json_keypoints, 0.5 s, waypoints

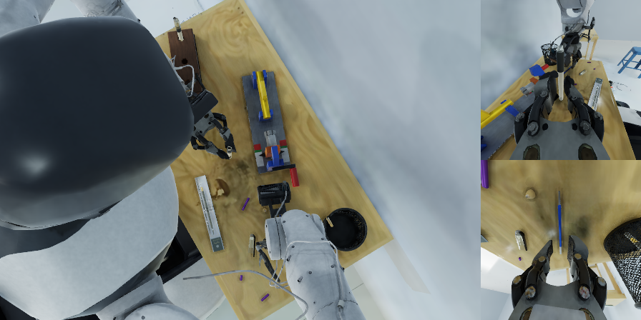R 257 -219 13, 0 0 -100, 93 -37 0, 28. L 246 3 115, 26 -97 -1, -97 -26 0, 10. Camera 155 -197 1359, 8 14 -99, 86 -51 0
{"right": {"points": [258.0, -219.2, 133.0, 235.2, -210.1, 13.1, 279.8, -228.1, 12.9]}, "left": {"points": [214.9, 119.0, 115.9, 230.9, -0.9, 115.0, 260.4, 6.9, 115.1]}}

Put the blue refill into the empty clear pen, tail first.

{"right": {"points": [258.1, -219.0, 129.1, 248.3, -215.3, 9.2, 266.9, -222.7, 9.1]}, "left": {"points": [214.4, 119.3, 116.2, 235.7, 0.7, 115.2, 255.0, 5.9, 115.1]}}
